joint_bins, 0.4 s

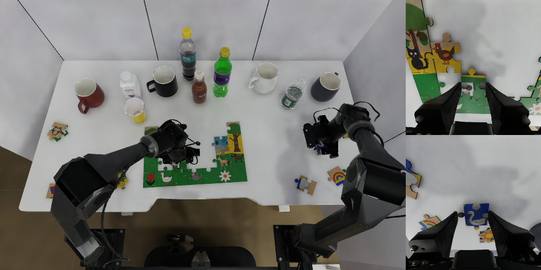R joints -20 103 -64 -1 53 -114, 312 -421 36, 2 -2 -100, 100 9 2, 63. L joints -43 110 -72 2 56 -47, 264 67 15, -1 0 -100, 5 -100 -1, 49. Camera 0 -8 850, 39 -1 -92, -1 -100 0

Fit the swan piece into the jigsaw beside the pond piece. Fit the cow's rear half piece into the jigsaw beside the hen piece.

128 128 128 128 128 128 146 128 128 128 128 128 128 110
